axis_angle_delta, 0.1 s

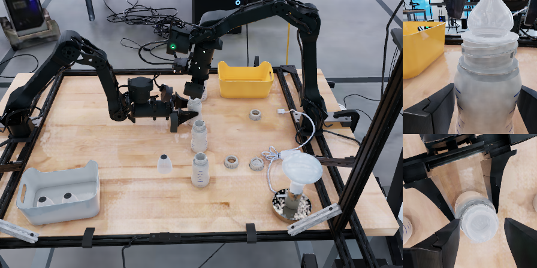R 69 -86 125, 13 17 -98, 98 -17 11, 36. L 70 -84 59, 12 -99 -11, -99 -12 1, 46. Camera -873 -73 813, 74 -3 -68, -3 -100 1

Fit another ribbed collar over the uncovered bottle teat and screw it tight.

right position: 0.0 -0.2 2.6; rotation: -0.34 -0.19 0.92 0.6; gripper: 3.7
left rotation: -0.99 -0.09 -0.05 0.1; gripper: 0.1
